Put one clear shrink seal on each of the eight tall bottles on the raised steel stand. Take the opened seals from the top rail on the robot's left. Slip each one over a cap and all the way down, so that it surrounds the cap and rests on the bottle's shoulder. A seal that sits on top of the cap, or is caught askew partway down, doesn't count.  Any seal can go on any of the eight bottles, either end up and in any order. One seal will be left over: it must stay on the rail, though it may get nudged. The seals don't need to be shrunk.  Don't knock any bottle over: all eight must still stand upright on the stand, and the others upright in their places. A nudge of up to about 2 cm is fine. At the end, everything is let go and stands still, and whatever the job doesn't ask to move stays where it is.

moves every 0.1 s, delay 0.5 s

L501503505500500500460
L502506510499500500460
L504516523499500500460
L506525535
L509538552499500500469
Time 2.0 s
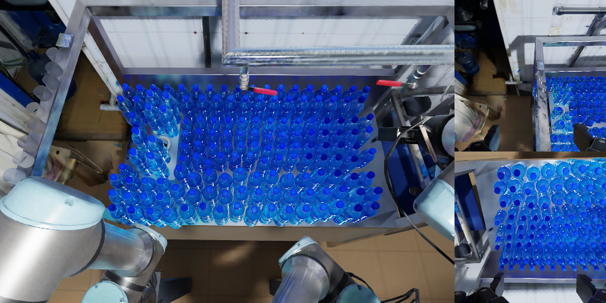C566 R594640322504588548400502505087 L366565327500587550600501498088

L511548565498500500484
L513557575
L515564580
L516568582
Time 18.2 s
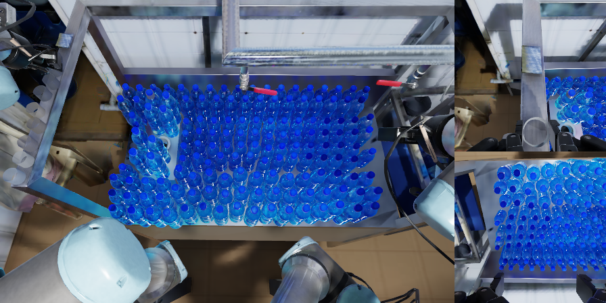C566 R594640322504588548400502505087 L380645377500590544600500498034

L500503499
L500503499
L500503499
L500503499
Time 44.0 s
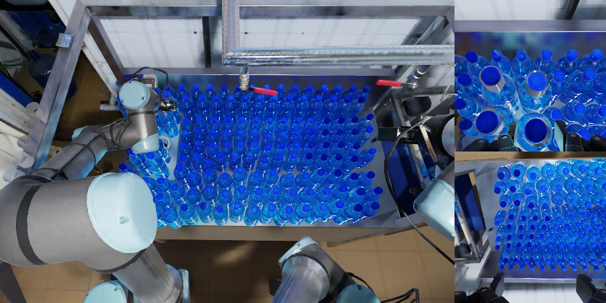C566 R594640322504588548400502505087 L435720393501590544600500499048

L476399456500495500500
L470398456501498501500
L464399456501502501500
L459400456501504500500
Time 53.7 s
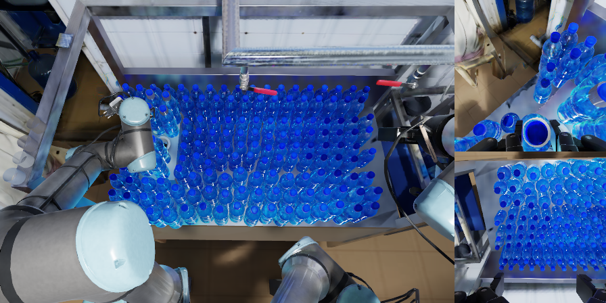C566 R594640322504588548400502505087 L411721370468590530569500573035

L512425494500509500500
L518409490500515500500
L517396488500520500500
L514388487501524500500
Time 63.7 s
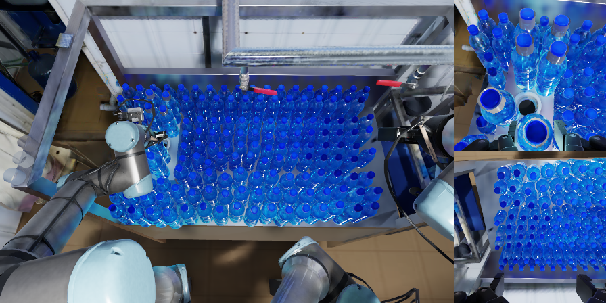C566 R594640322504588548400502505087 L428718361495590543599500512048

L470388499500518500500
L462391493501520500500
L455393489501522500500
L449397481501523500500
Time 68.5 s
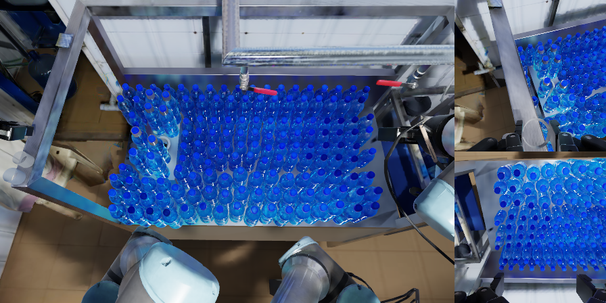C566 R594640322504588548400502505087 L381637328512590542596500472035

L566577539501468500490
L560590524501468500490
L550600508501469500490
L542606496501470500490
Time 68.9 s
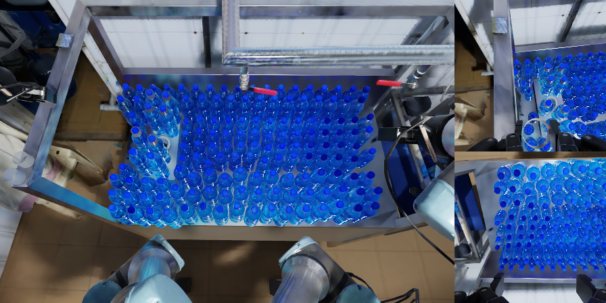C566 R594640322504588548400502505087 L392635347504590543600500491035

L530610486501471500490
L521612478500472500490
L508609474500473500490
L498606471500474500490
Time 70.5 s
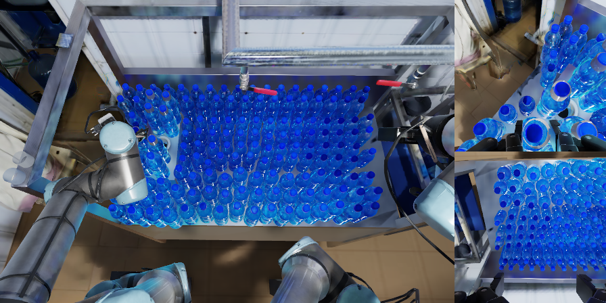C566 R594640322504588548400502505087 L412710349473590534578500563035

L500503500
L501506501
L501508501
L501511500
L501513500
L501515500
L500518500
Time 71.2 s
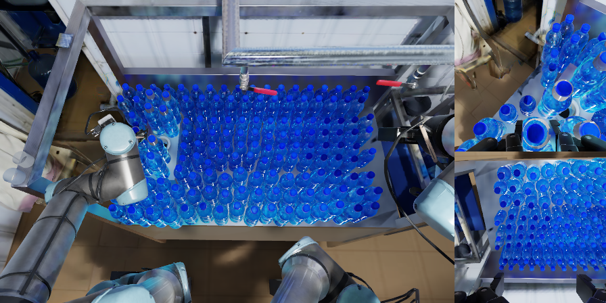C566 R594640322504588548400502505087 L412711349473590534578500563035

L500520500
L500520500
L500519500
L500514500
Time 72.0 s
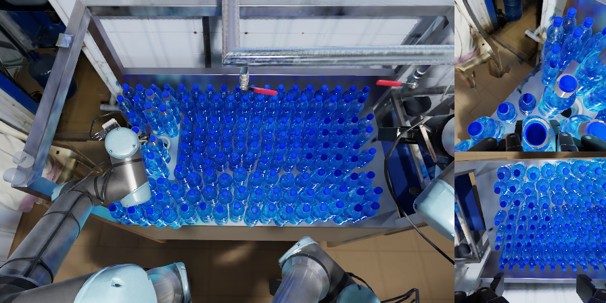C566 R594640322504588548400502505087 L412718349473590534578500563035

hold
hold
hold
hold
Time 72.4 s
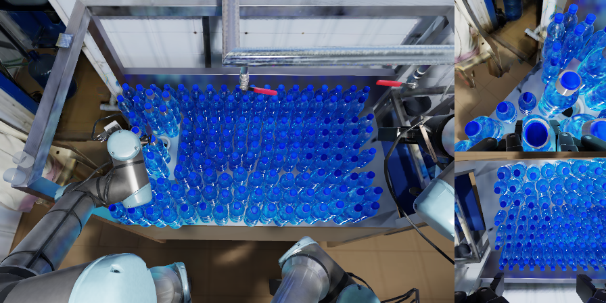C566 R594640322504588548400502505087 L412721349473590534578500563035

L500499500500500500514
L500500500500500500513
L500493500500500500513
L500487500500500500513
L503469501500501501513
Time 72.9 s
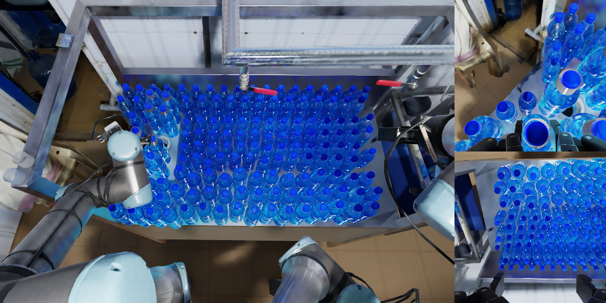C566 R594640322504588548400502505087 L412721349473590534578500563035

L505453503500502501500
L512434509500509501500
L520419514500515500500
L520406521500521500500
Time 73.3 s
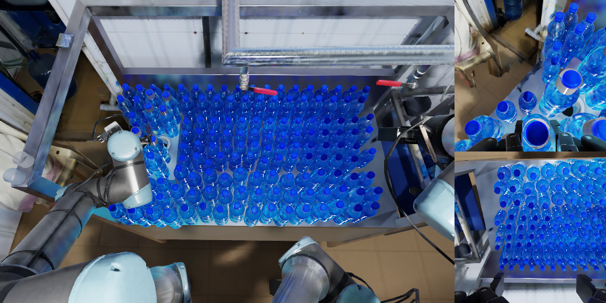C566 R594640322504588548400502505087 L412721349473590534578500563041

L519398525501525500500
L510393526501527500500
L502391526501529500500
L491390522501529500500
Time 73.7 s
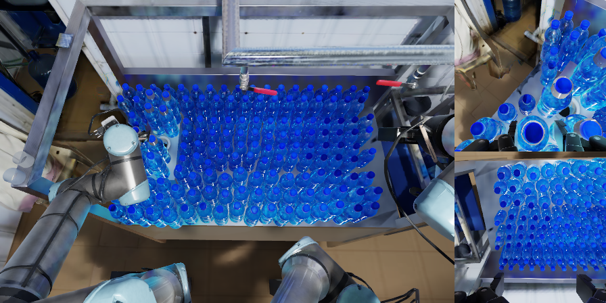C566 R594640322504588548400502505087 L413711349473590534579500561048

L482390518500530500500
L471392508500531500500
L463395499500532500500
L453402484501532500500
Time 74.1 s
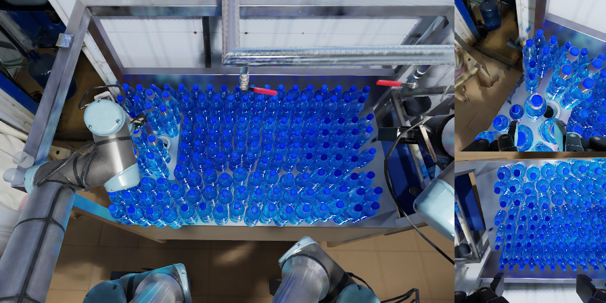C566 R594640322504588548400502505087 L417689355480590539589500545048

L447409471501533500500
L443423453501533500500
L441436438501533500500
L443454424501531500500
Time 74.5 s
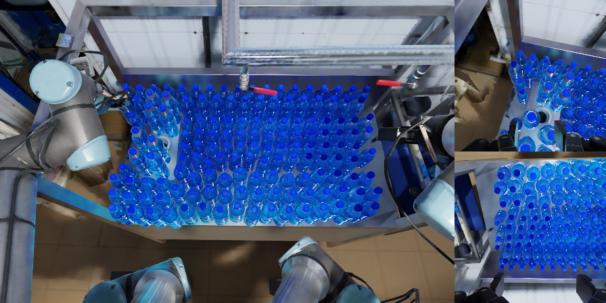C566 R594640322504588548400502505087 L413663360491590542598500521048

L445469414502530500500
L452485410502527500500
L459497409502524500500
L468507418502520500500
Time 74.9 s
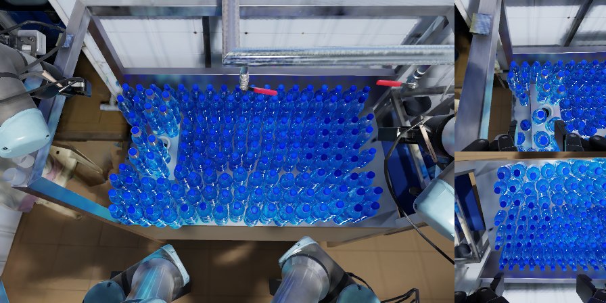C566 R594640322504588548400502505087 L401642354502590543600500494048

L476513428501516500500
L485515446501512500500
L491516462501508499500
L495512477500505499500
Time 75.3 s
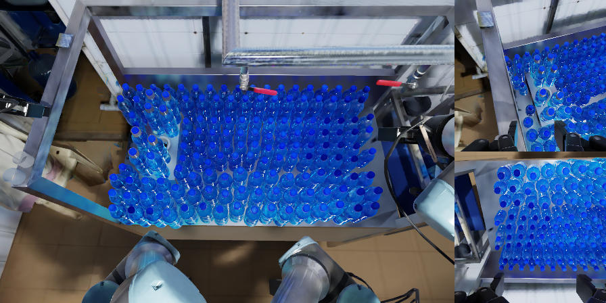C566 R594640322504588548400502505087 L387634334513590541595500469048

L498508487
L499504493
L500502496
L500501498
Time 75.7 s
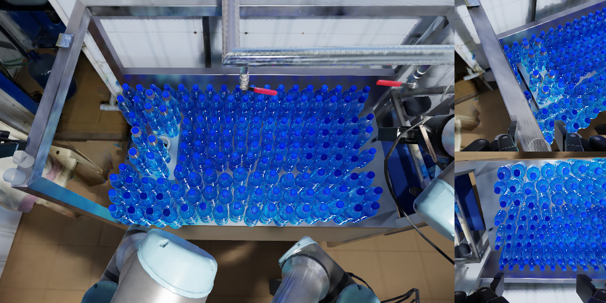C566 R594640322504588548400502505087 L380636316519590539590501455048

hold
hold
hold
L501504500
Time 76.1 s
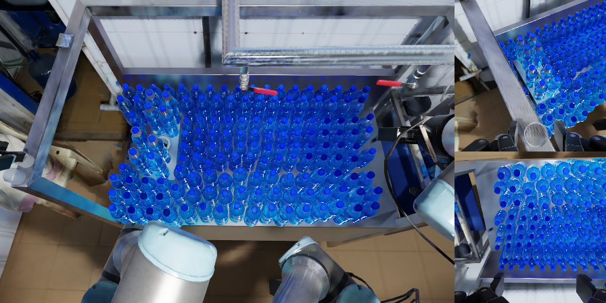C566 R594640322504588548400502505087 L379638312521590539588500453048

L501509500
L501516500
L500522501
L500523501
L500522501
L501516500500500501460
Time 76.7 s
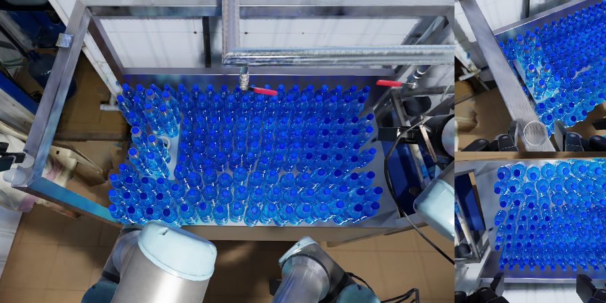C566 R594640322504588548400502505087 L379639311521590539588500452048

L501510500500500501460
L501505500500500500460
hold
L500500500500500500463
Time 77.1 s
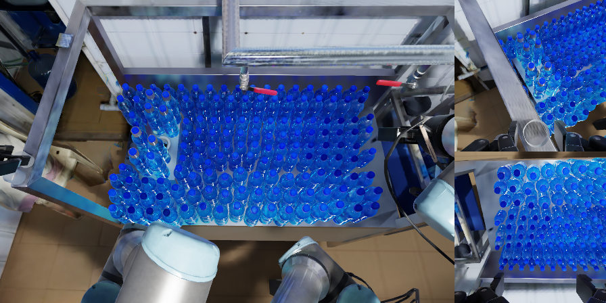C566 R594640322504588548400502505087 L379643311521590539588500453048

L500500500500500500466
L500500500500500500466
L500494500500500500466
L500488500
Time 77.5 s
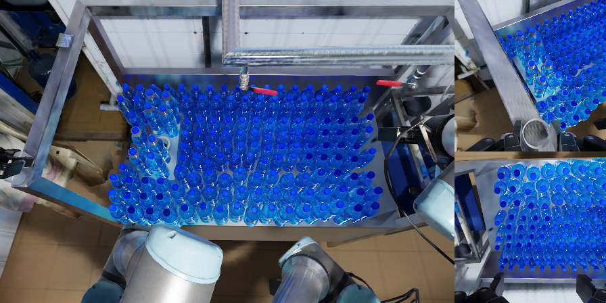C566 R594640322504588548400502505087 L379646311521590539588500453036

L502477505
L504467510
L513465527
L522466543
L534473562501498500490
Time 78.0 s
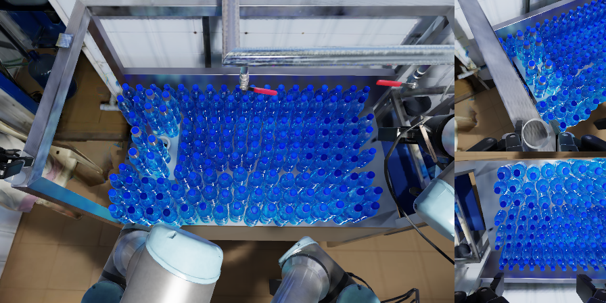C566 R594640322504588548400502505087 L379646311521590539588500453035

L544480577501496500490
L554493585501494500490
L561503589501492500490
L566519586500489500490
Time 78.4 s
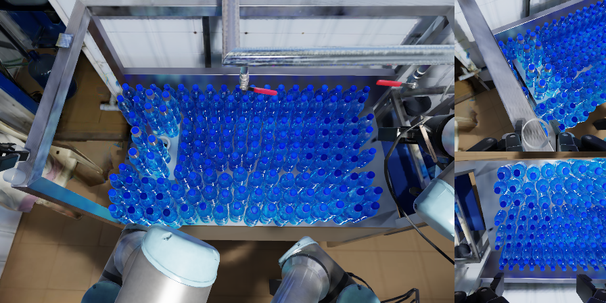C566 R594640322504588548400502505087 L380640314521590538588500453035

L569533581500486500490
L571550570500483500490
L571562560501480500490
L568575543501478500490
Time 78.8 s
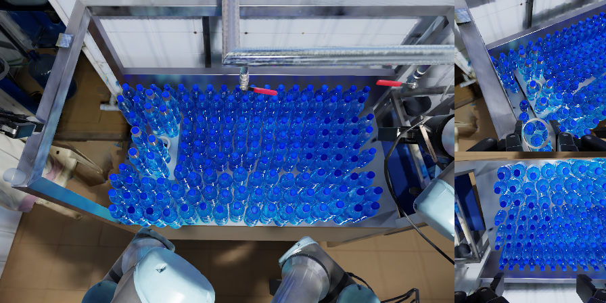C566 R594640322504588548400502505087 L389635330520590539589500455035

L565584529501477500490
L558592511501476500490
L551597496501476500490
L541600480501477499490
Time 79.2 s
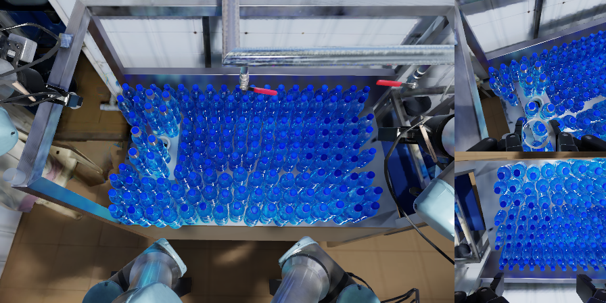C566 R594640322504588548400502505087 L405642350515590541594500465035

L532601467500479499490
L521600461500483499490
L513597458500486500490
L507588466500491500490
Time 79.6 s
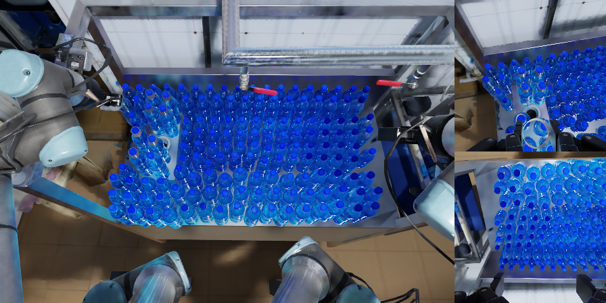C566 R594640322504588548400502505087 L420662358507590543599501483035

L503578474500494500490
L501561483500497500490
L500546490
L500530495
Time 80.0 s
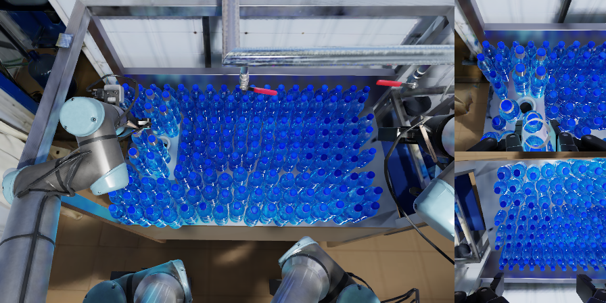C566 R594640322504588548400502505087 L428686352500590544600500501035

L500518497
L500509499
L500505499
L500502500
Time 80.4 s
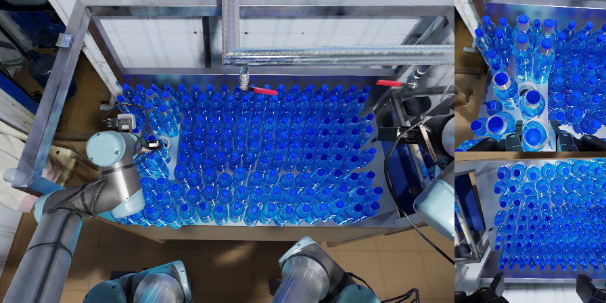C566 R594640322504588548400502505087 L429705346497590544600500507035

hold
hold
hold
L500503501
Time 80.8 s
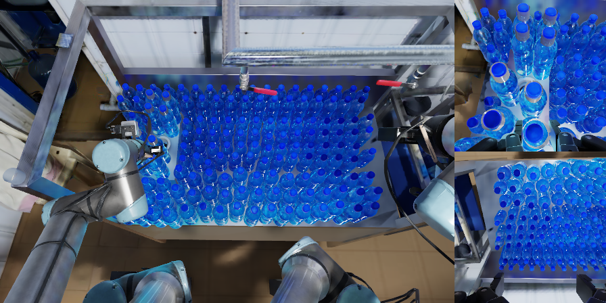C566 R594640322504588548400502505087 L429711345497590544600500507035

L499505501
L500508501
L500510500
L500513500
L500515500
L500517500
L500519500
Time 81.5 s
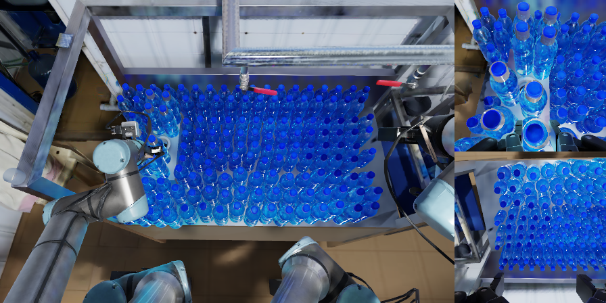C566 R594640322504588548400502505087 L429712345497590544600500507035

L500519500
L500519500
L500514500
L500509500
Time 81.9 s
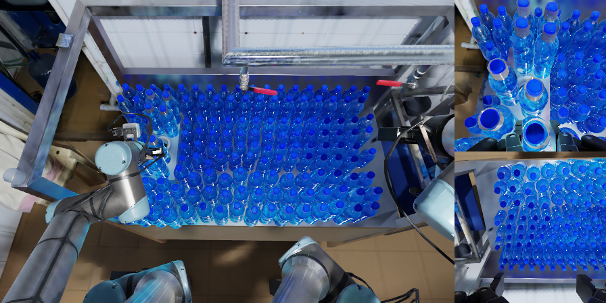C566 R594640322504588548400502505087 L429714345497590544600500507035

L500505500
L500502500
hold
hold
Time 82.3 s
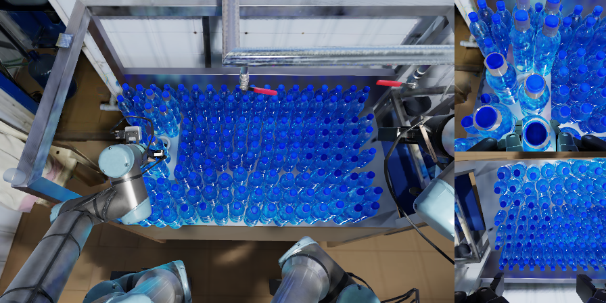C566 R594640322504588548400502505087 L429719345497590544600500507035

hold
L500501500500500500514
L500501500500500500513
L500494500500500500513
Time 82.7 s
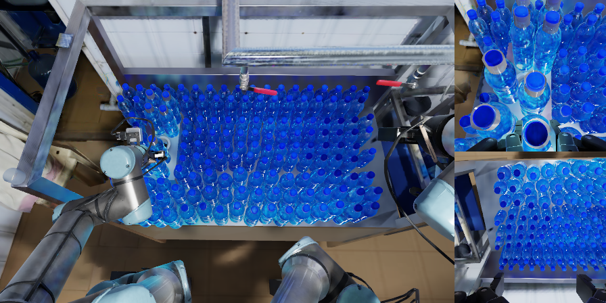C566 R594640322504588548400502505087 L429720345497590544600500507035

L500487500500500500513
L501469500500500500513
L502451501
L504441501
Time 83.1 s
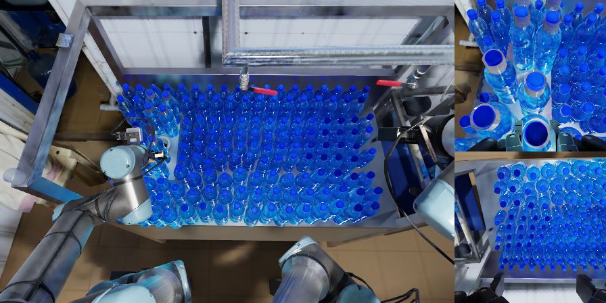C566 R594640322504588548400502505087 L429721345497590544600500507035

L507436500
L508445500
L508455499
L506469500
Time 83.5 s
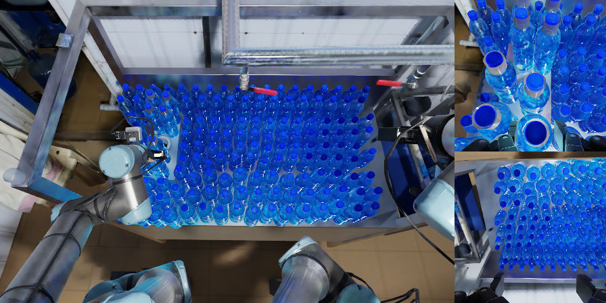C566 R594640322504588548400502505087 L429718345497590543600500507048

L504481500
L502489500
L501494500
L500496500
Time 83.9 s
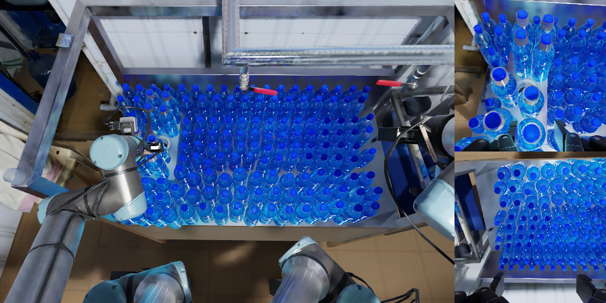C566 R594640322504588548400502505087 L430704345497590543600500507048

L500497501
L500498501
L500498501
L500498501
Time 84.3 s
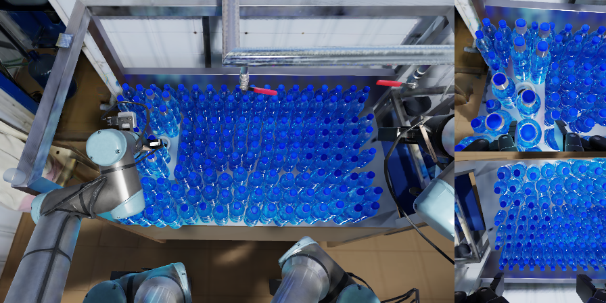C566 R594640322504588548400502505087 L431699345497590543600500507048

hold
hold
hold
hold
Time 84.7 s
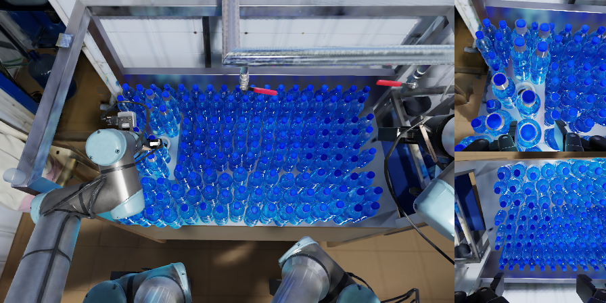C566 R594640322504588548400502505087 L431699344497590544600500507048

hold
hold
hold
hold
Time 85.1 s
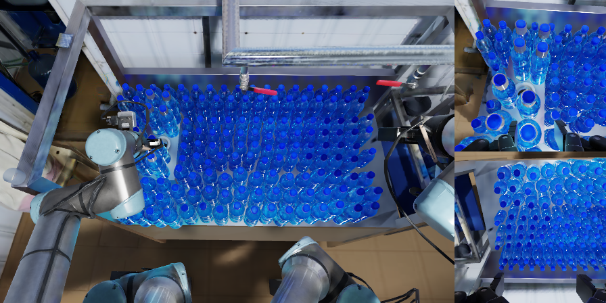C566 R594640322504588548400502505087 L431698345497590544600500507048

hold
hold
hold
hold
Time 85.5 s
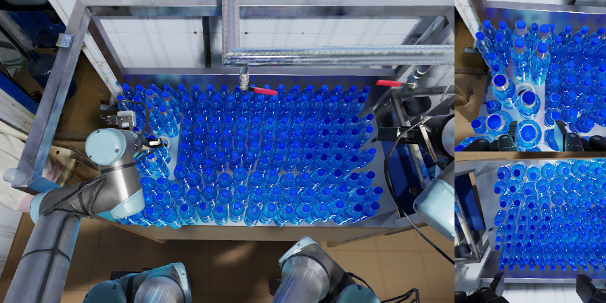C566 R594640322504588548400502505087 L431698345497590544600500507048

done
